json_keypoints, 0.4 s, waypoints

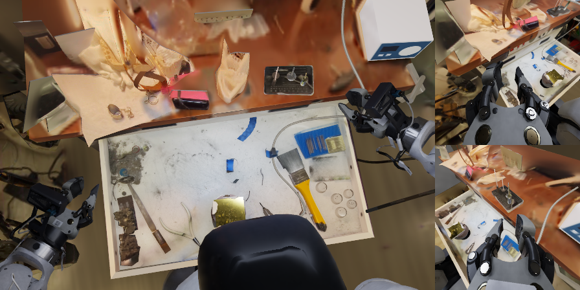R 432 -285 378, 66 65 -37, 70 -71 0, 26. L 316 303 381, 78 -52 -36, -55 -84 1, 24. Camera 184 41 1275, 20 -3 -98, -13 -99 0
{"right": {"points": [352.7, -362.8, 422.8, 416.2, -268.4, 378.2, 448.2, -301.0, 378.2]}, "left": {"points": [222.7, 365.1, 424.4, 304.0, 285.0, 381.4, 328.0, 321.5, 380.9]}}

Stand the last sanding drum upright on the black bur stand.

{"right": {"points": [349.9, -364.6, 425.4, 413.7, -270.1, 381.1, 446.2, -303.4, 381.4]}, "left": {"points": [222.8, 365.1, 424.4, 303.9, 284.8, 381.3, 328.1, 321.5, 380.8]}}
